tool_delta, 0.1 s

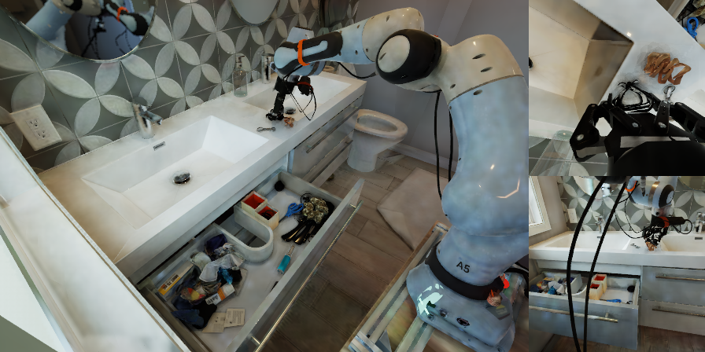R 46 504 1011, -26 97 4, -17 0 -99, 76. Camera 524, 0 64 77, 100 0 0

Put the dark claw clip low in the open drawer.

R495501466500500500459
